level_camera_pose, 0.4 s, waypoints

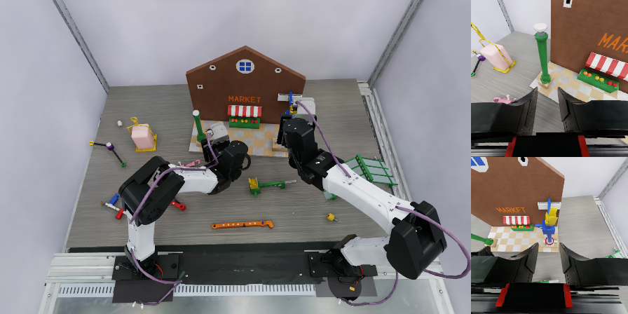R 162 743 533, 7 31 95, 100 2 -8, 46. L -106 861 562, -44 15 89, 90 0 44, 42. Camera 966, -2 87 50, 100 2 0
R540686383507531595600502492046 L473715390456515589590500544042

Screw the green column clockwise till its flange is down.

L469715395451513586587499550042
